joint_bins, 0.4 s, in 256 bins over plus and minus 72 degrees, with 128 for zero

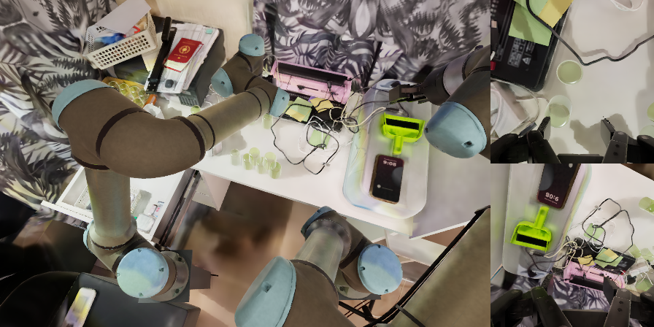R joints 45 -127 110 -96 -71 -42, 374 -368 431, 47 -1 -88, -1 100 -2, 67. L joints 52 -62 88 -117 -90 -126, 594 11 110, 0 0 -100, -100 3 0, 66. Camera -38 26 937, 44 1 -90, -1 -100 -2

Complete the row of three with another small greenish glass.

128 128 128 128 128 128 194 129 132 124 128 128 128 193
